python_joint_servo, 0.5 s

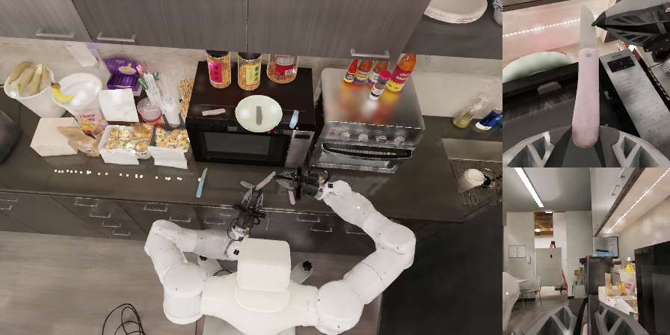R joints -5 -40 -25 -81 108 -36 65, 447 -35 233, 5 96 27, 100 -4 -6, 1. L joints 41 -56 21 -94 -3 -17 89, 435 31 130, 79 -28 54, -6 -92 -38, 20. Camera -84 34 1216, 50 3 -87, 10 -100 2
right.servo_j([-0.093, -0.693, -0.443, -1.419, 1.892, -0.630, 1.137])
right.gripper.move(0.001)
left.servo_j([0.712, -0.973, 0.361, -1.644, -0.050, -0.303, 1.549])
left.gripper.move(0.020)

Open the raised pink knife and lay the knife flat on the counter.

right.servo_j([-0.116, -0.701, -0.435, -1.411, 1.911, -0.640, 1.153])
right.gripper.move(0.000)
left.servo_j([0.759, -0.984, 0.304, -1.626, -0.029, -0.311, 1.533])
left.gripper.move(0.000)
